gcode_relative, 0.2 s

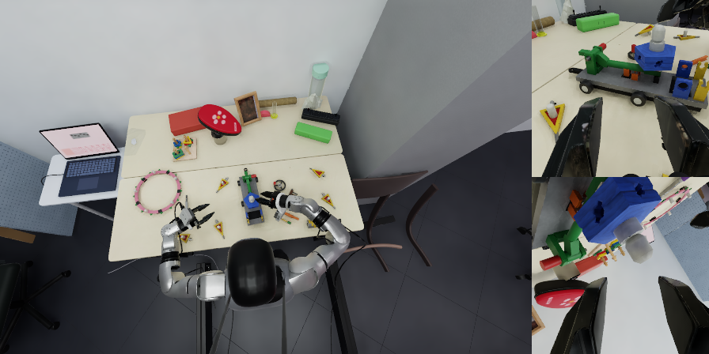R 304 -27 139, 37 82 -44, -65 57 50, 38. L 276 187 121, 49 -86 -14, -87 -49 0, 37. Camera 45 -41 994, 38 -2 -93, -9 -100 -2

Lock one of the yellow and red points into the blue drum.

T1 G91 G1 X2.5 Y-7.6 Z0.5 A7.4 B3.1 C-1.7 S38.1
T2 G91 G1 X0.0 Y0.0 Z0.0 A0.0 B0.0 C0.0 S37.7
